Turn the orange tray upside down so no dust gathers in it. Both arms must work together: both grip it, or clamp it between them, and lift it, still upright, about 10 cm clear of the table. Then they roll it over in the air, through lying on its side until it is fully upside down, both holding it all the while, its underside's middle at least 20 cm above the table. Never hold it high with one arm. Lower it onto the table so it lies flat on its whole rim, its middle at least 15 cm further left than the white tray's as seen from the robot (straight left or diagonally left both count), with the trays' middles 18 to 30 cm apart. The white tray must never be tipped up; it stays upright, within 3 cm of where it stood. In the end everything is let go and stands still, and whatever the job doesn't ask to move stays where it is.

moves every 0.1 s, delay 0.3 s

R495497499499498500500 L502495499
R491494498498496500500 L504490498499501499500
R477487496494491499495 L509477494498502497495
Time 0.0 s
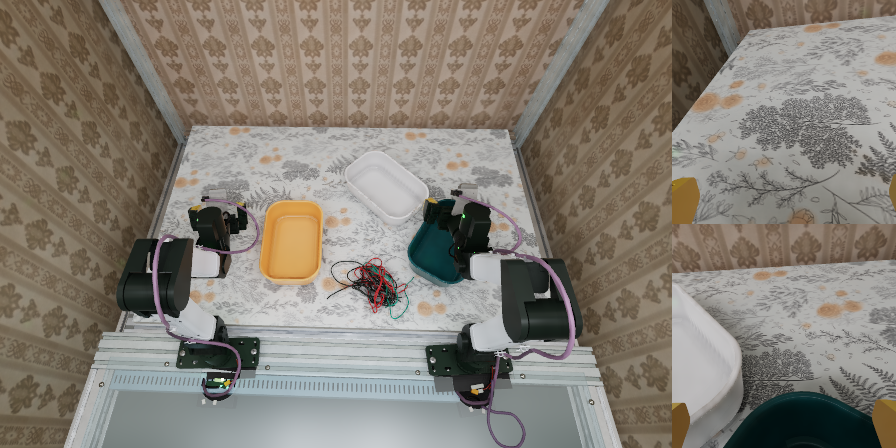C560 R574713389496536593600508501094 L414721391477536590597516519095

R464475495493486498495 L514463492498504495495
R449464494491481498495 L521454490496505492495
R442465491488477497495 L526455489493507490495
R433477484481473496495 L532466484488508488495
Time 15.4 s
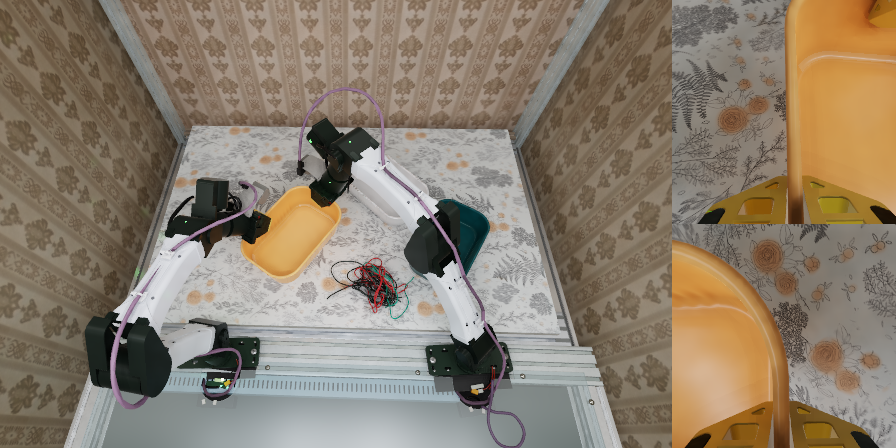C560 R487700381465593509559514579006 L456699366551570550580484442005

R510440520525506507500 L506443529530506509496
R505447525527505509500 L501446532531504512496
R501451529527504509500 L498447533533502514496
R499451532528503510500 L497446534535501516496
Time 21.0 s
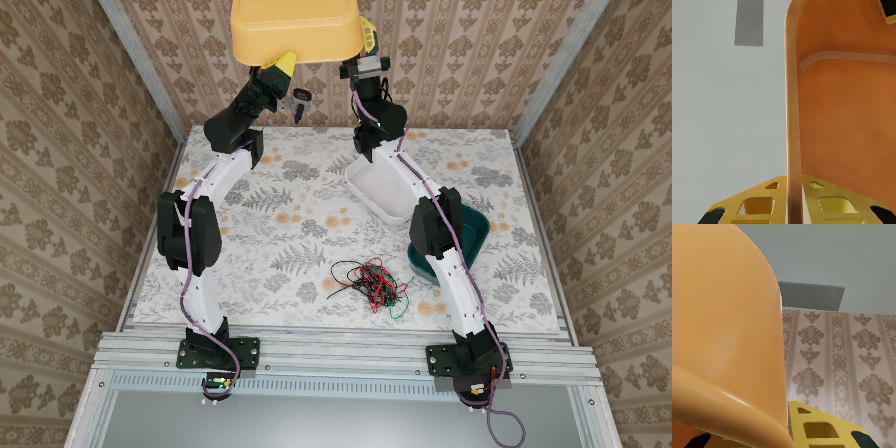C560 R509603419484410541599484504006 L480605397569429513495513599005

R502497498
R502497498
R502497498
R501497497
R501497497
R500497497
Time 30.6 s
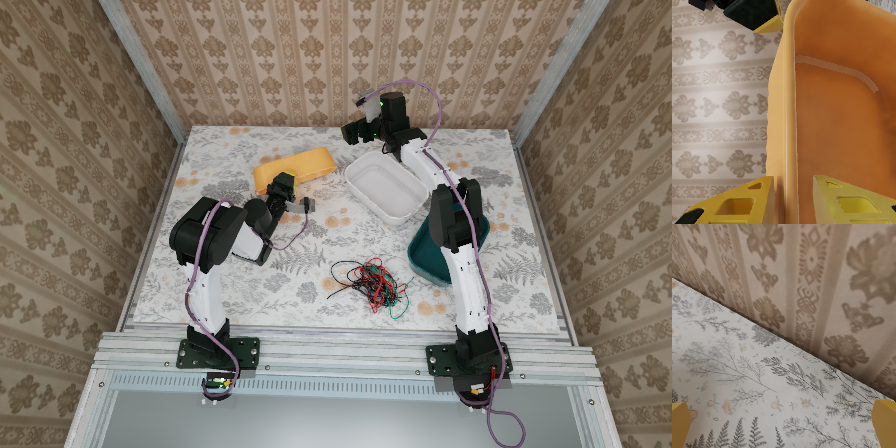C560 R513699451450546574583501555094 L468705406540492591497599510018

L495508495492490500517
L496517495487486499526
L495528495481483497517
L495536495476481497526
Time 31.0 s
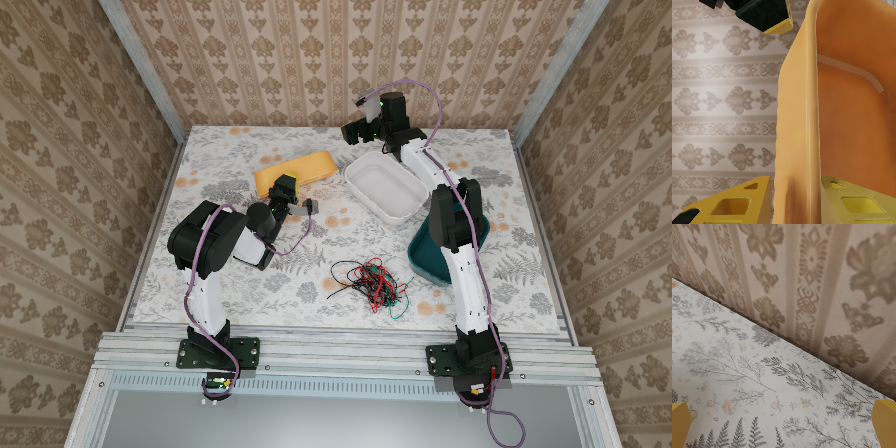C560 R513699451450546574583501555094 L470702404536491593501600509026

L492540495473480497518
L490541497473479498525
L490540498473479498517
L491545498472478499522
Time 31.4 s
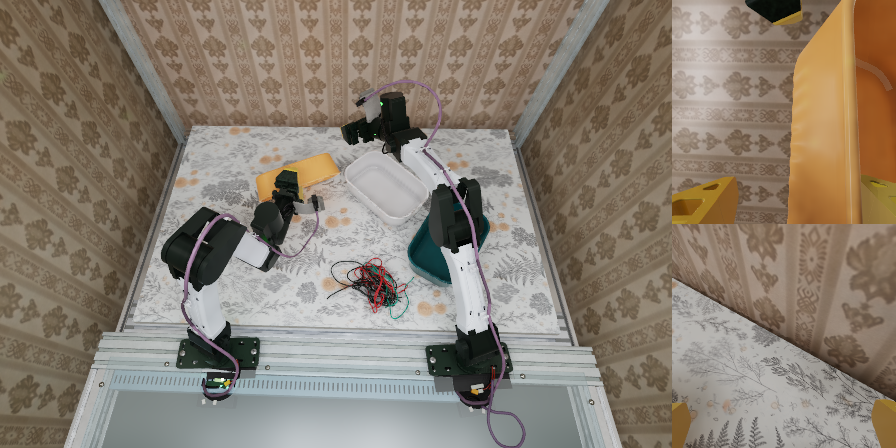C560 R513699451450546574583501555094 L471701401525497597506600502060

L491551496471477499514
L491556494469477501507
L489558492468477502500
L487558491469478504500
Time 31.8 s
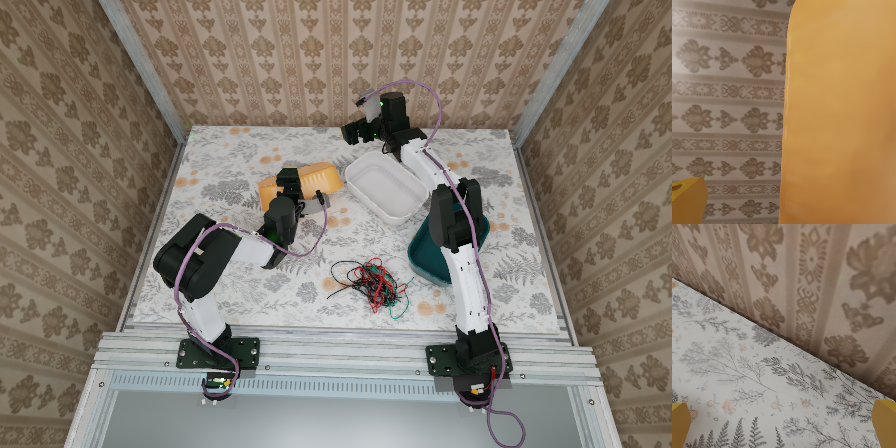C560 R513699451450546574583501555094 L471706401511515598513598484090

L486559489470479505500
L489557481475484507500
L491554473479488509500
L495546465483492510500
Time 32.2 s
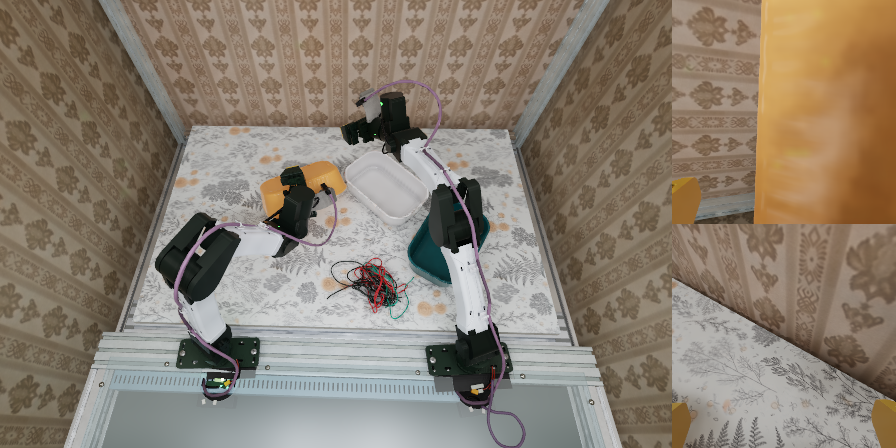C560 R513699451450546574583501555094 L472712402497536593523591466094

L498537464487493510500
L502526458490494510500
L503517451492494510500
L498490456493494509500
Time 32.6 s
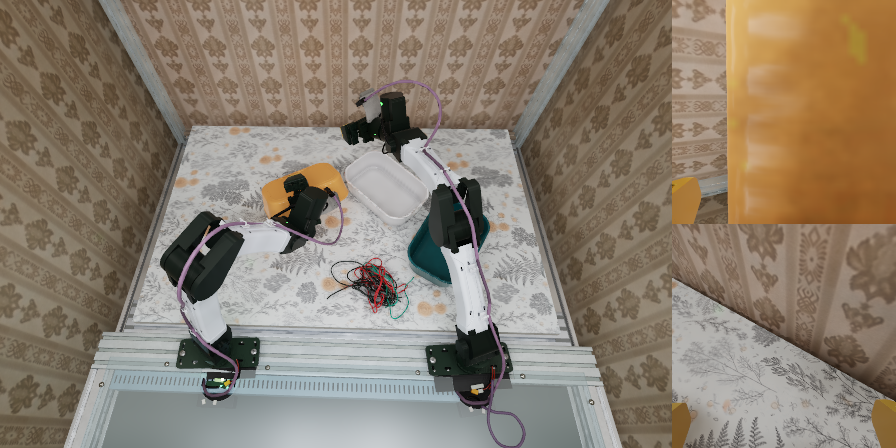C560 R513699451450546574583501555094 L475719396490548587527585455094

L490465464494494509500
L482458479495493509500
L483461489496493510500
L484486491495495512500
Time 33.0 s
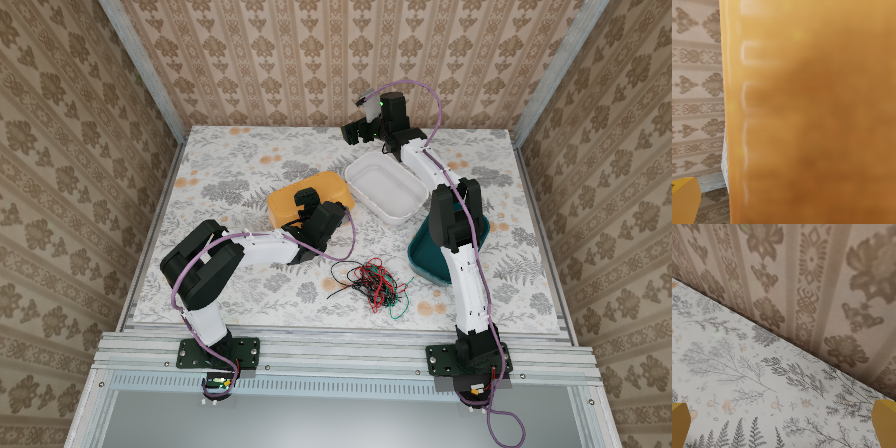C560 R513699451450546574583501555094 L481718386491551585526584452094

L484508490493496513500
L485516490493497513500
L487514491494497512500
L488512492495497511500
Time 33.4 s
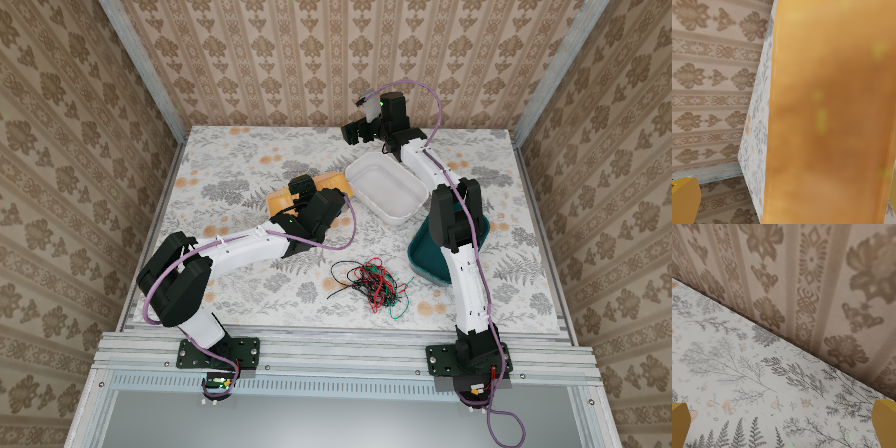C560 R513699451450546574583501555094 L480702385490550586530584455094

L488512493496497510500
L490510494496497509500
L492509496497498507500
L495508497497498505500
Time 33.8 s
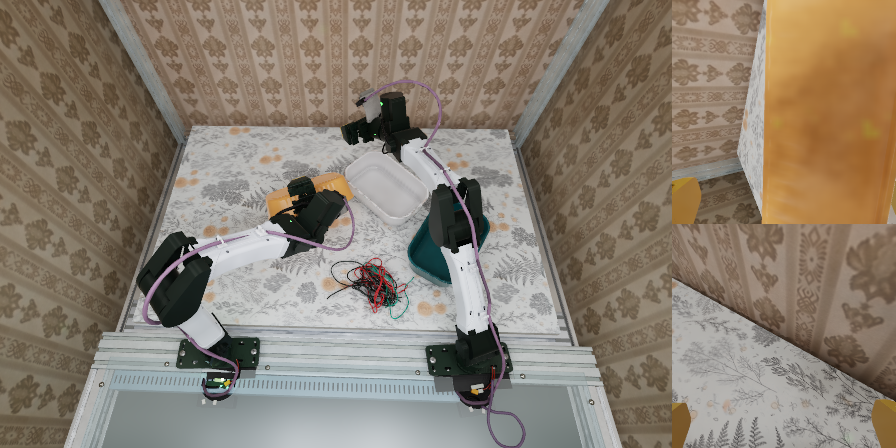C560 R513699451450546574583501555094 L478703383488552585527584453094

L498507499498499503500
L500506500
L502504501
L502501501
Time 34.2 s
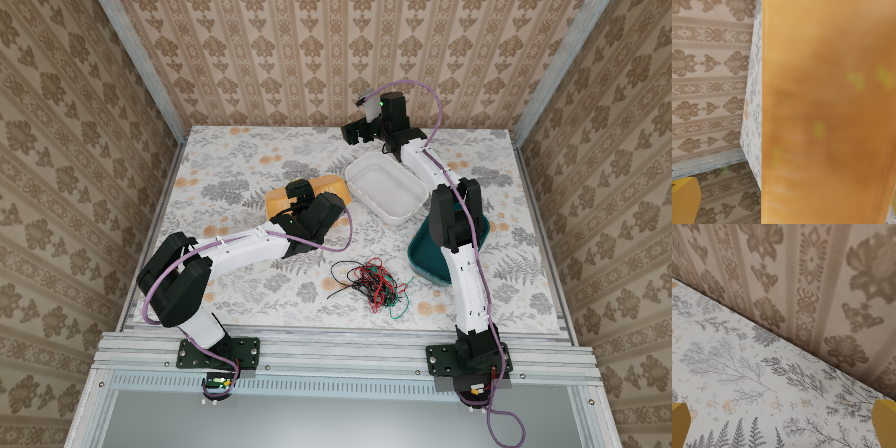C560 R513699451450546574583501555094 L476704382483552583523584452094

L502499501
L502499501
L502499501
hold
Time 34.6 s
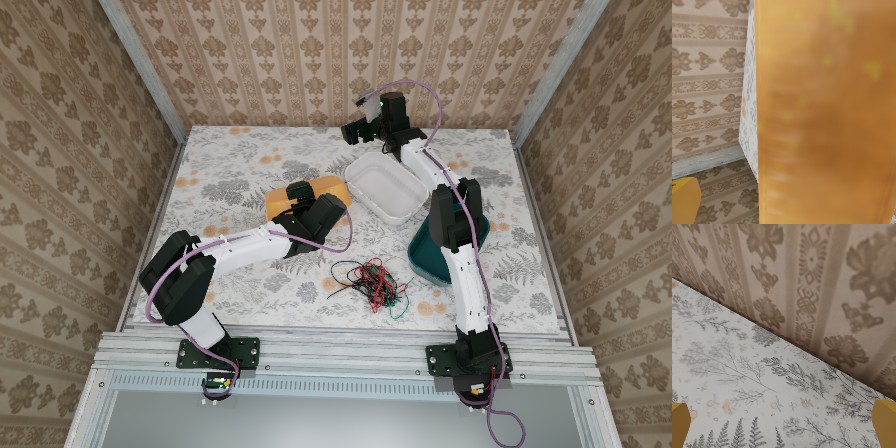C560 R513699451450546574583501555094 L476706382481553583522584451094

hold
L502504498499500499500
L503508496498500499500
L504517493496501498500
L503524491494501498500
L502531491492501498500
L501538490490501498500
L499542492489501498500
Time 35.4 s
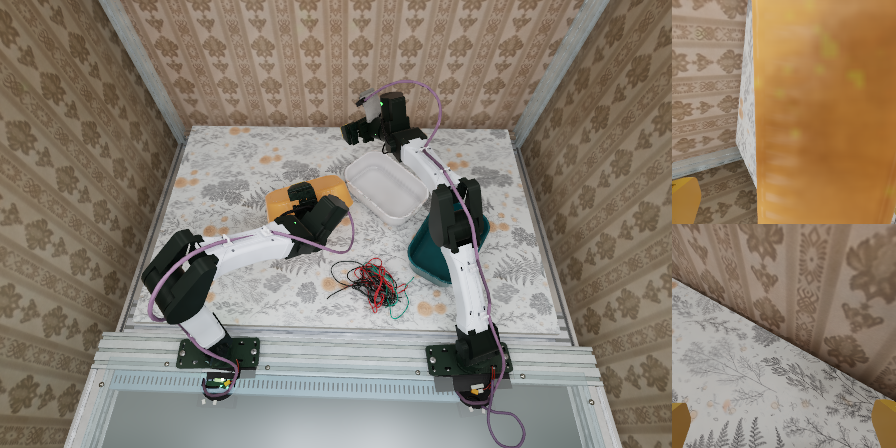C560 R513699451450546574583501555094 L477707381482554582523584450094

L497544493489502498500
L495541496489502497500
L496537499491501496500
L496528502494501496500
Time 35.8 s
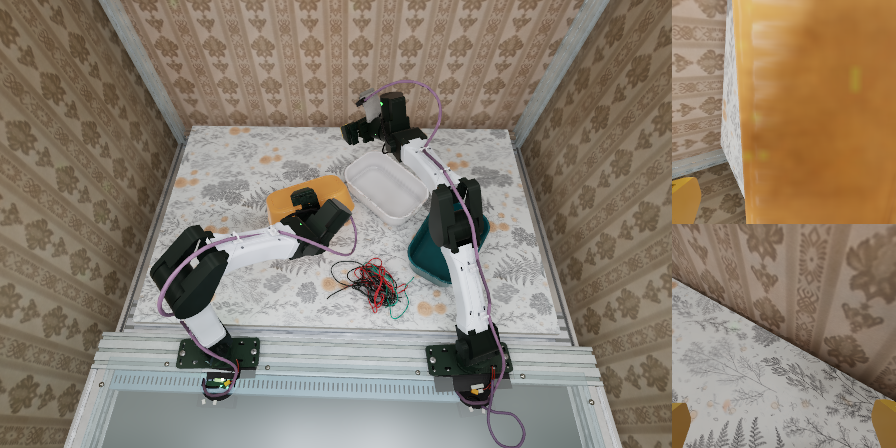C560 R513699451450546574583501555094 L478714381482559579524580446094

L497522502495500496500
L497517500496501496500
L497513499497501497500
L498511496497501496500
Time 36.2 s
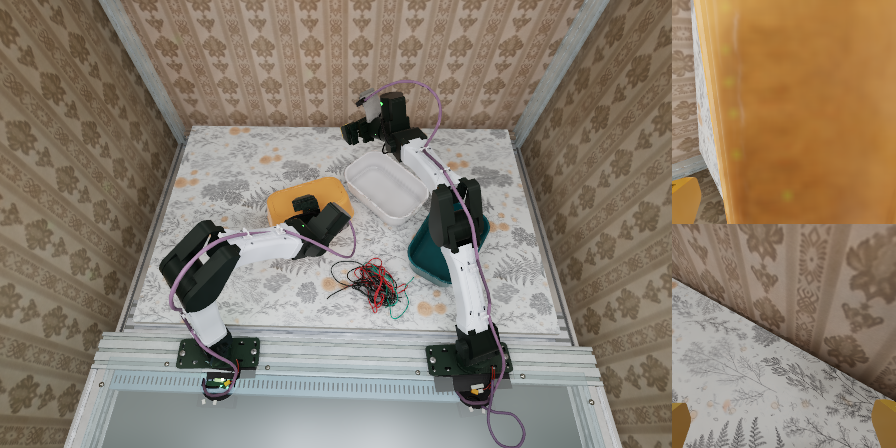C560 R513699451450546574583501555094 L478722380483564575524576440094

L499511492495501497500
L501512486493501496500
L502512480491501496500
L501511476491500497500
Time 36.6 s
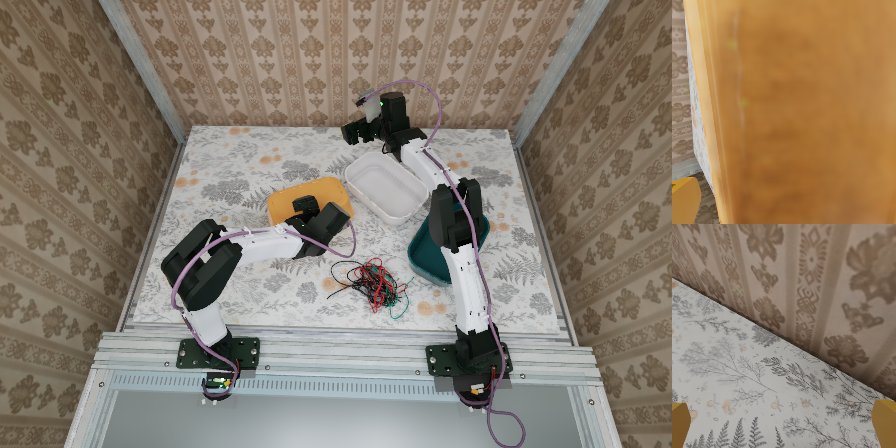C560 R513699451450546574583501555094 L478724381484565574525575439094

L503509472493501498500
L503506475494501498500
L500504478495501499500
L495503484496500499500
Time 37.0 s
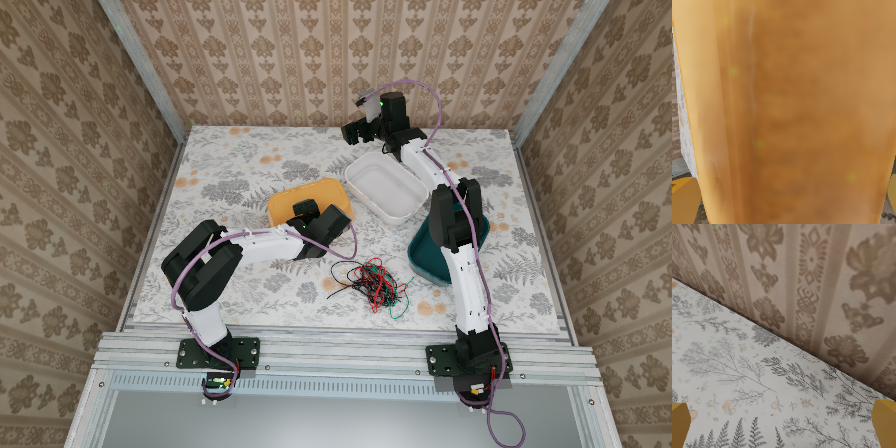C560 R513699451450546574583501555094 L479726377485569571527572436094

L493502488497500499500
L493501490
L492501490497501500500
L492501490497501500500
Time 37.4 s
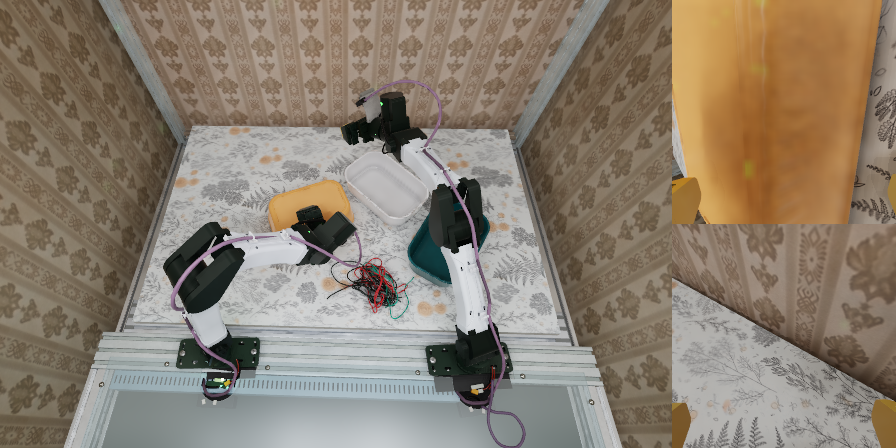C560 R513699451450546574583501555094 L481727373486570570528571435094

L492501491497501500500
L494501492
L497502495
L499502497
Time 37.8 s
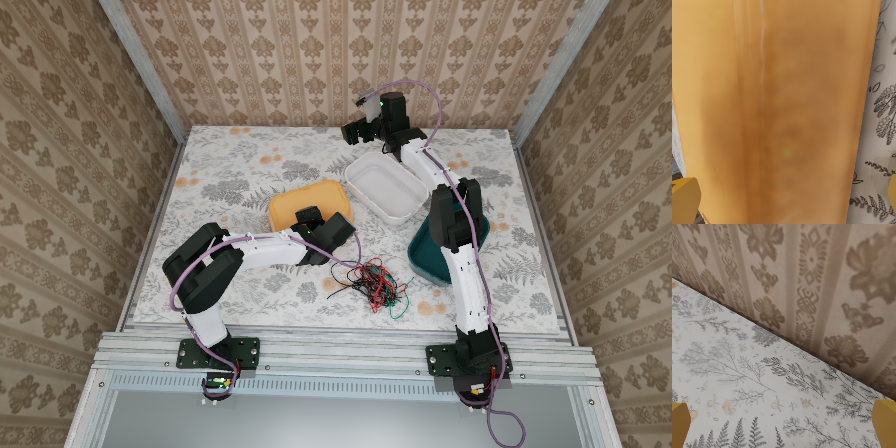C560 R513699451450546574583501555094 L481726373486570570528570435094

L500502498
hold
hold
hold
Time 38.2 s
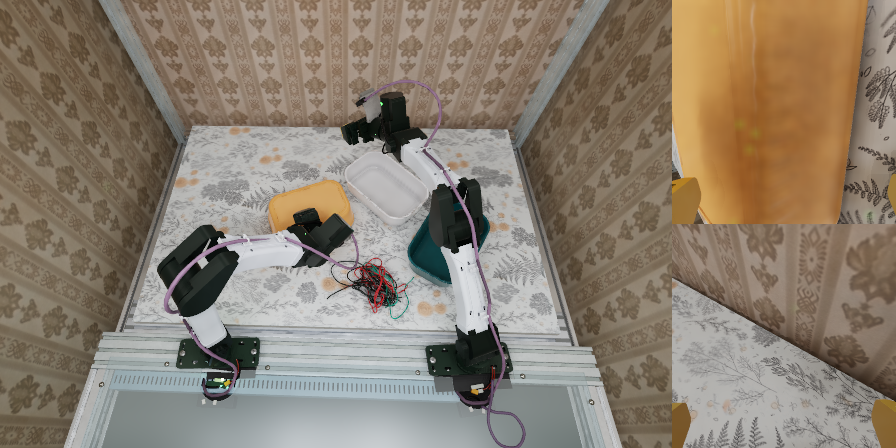C560 R513699451450546574583501555094 L480727371486572568528569433094

hold
L500490498
L500481496
L500463492
L501448490
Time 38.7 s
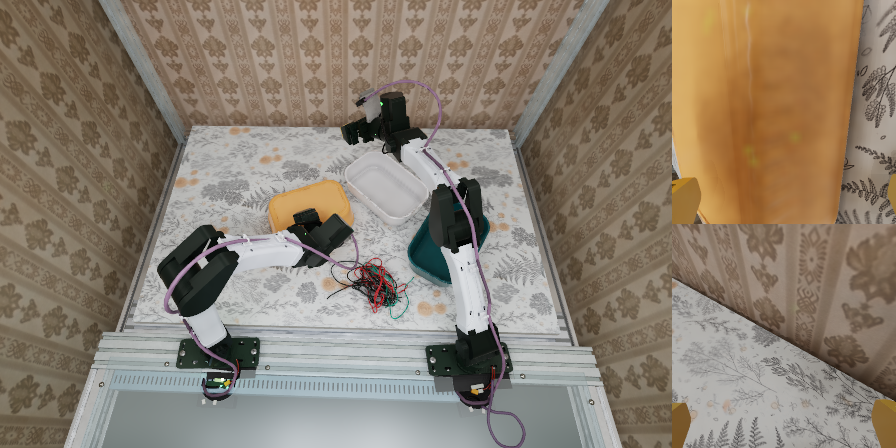C560 R513699451450546574583501555094 L480727371487572568527569433094

L500438489
L496436488
L491449488
L490461489499499504500
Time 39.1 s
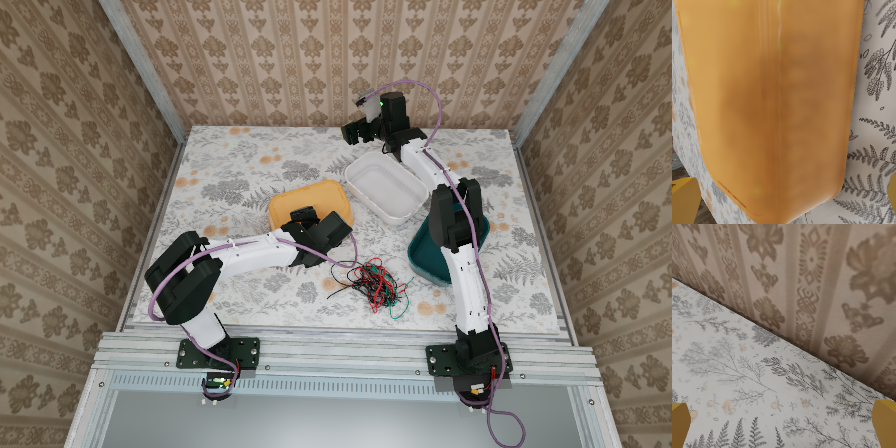C560 R513699451450546574583501555094 L479717368488573568527568432094

L492478493499499504500
L495487497500499504500
L498491501502499502500
L501490503503499501500
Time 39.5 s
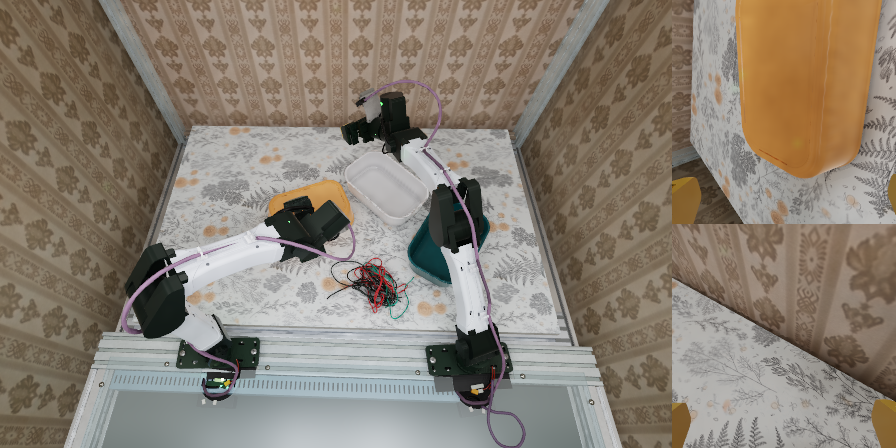C560 R513699451450546574583501555094 L478702364489573568528568432094

L502489504503499500500
L502489505503499500500
L502490505504499500500
L502493504503499500500
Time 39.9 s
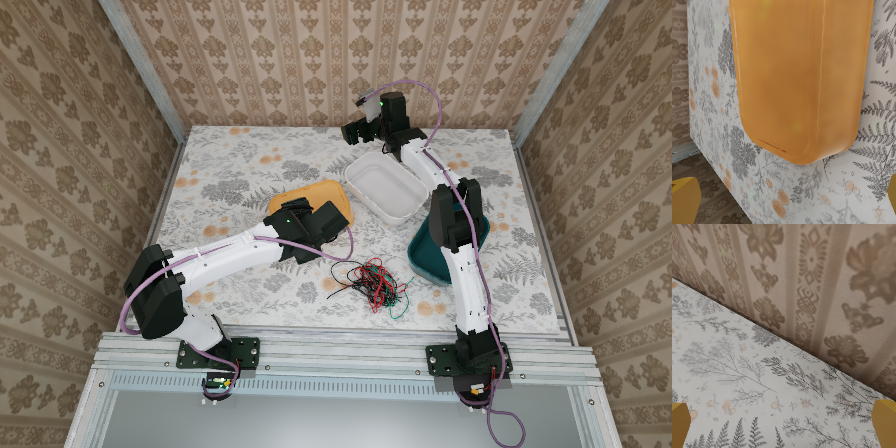C560 R513699451450546574583501555094 L476702362487574566527567430094

L500497502
L501499502
hold
hold
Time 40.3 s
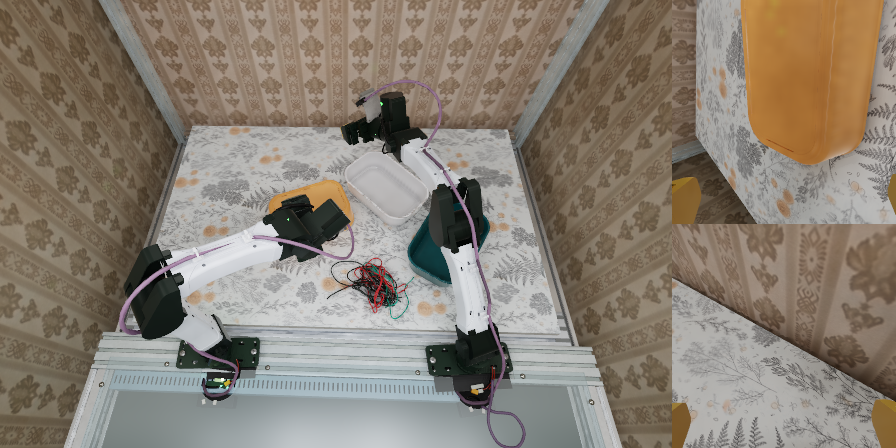C560 R513699451450546574583501555094 L477699363487572568527568432094

hold
hold
hold
hold
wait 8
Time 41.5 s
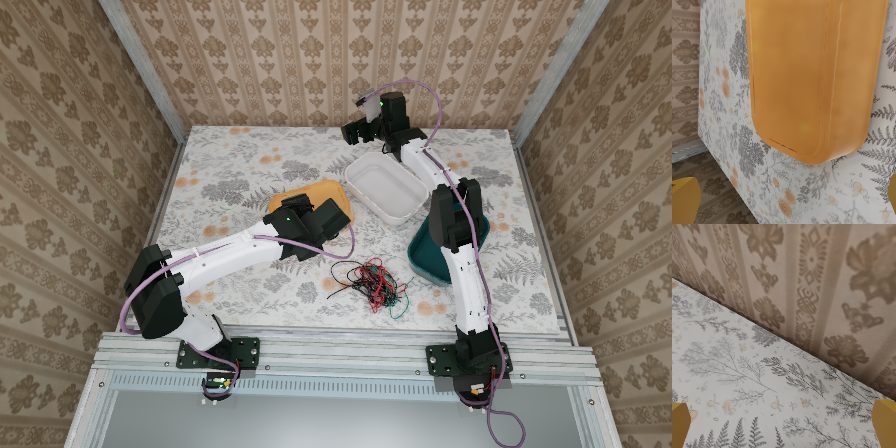C560 R513699451450546574583501555094 L477699364486572568527569433094

hold
hold
hold
hold
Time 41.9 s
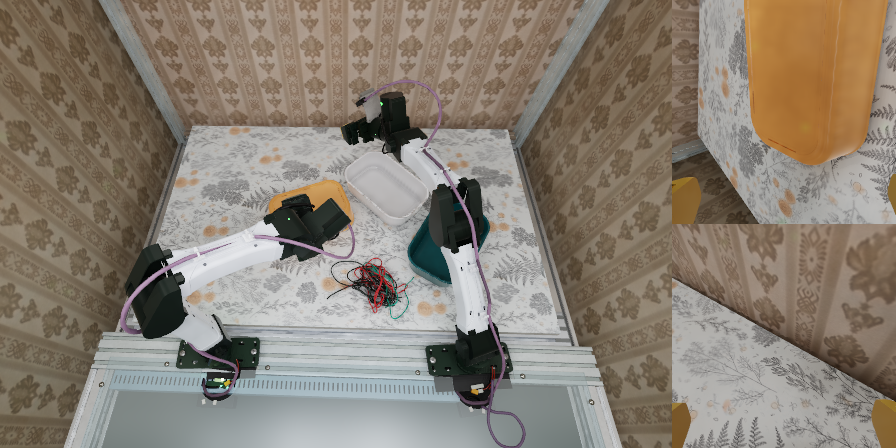C560 R513699451450546574583501555094 L477699364486572568527569433094

hold
hold
hold
hold
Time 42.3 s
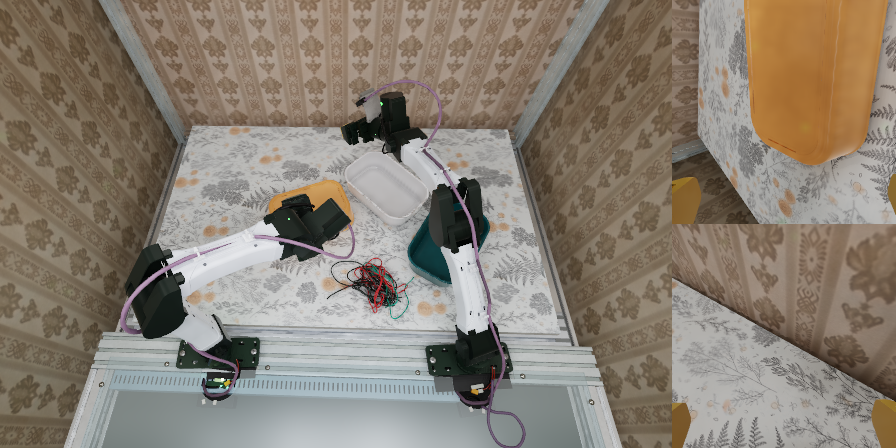C560 R513699451450546574583501555094 L477699364486572568527569433094

hold
hold
hold
